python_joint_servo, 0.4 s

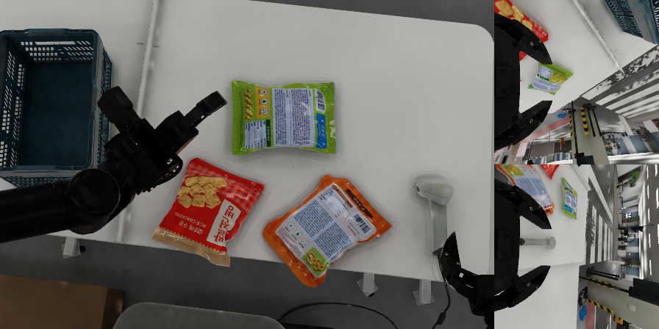R joints 65 -57 -20 -118 -57 -6 -10, 347 -438 189, 85 3 -53, 4 -100 0, 94. L joints 116 133 81 -107 146 -28 25, 538 64 181, 62 -40 -67, 40 -57 71, 92. Camera 154 -35 1293, 25 2 -97, 8 -100 0
right.servo_j([1.136, -1.003, -0.357, -2.051, -0.992, -0.110, -0.175])
right.gripper.move(0.094)
left.servo_j([2.023, 2.330, 1.415, -1.866, 2.550, -0.487, 0.429])
left.gripper.move(0.092)

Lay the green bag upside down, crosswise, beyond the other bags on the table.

left.servo_j([2.008, 2.275, 1.385, -1.973, 2.475, -0.512, 0.433])
left.gripper.move(0.093)
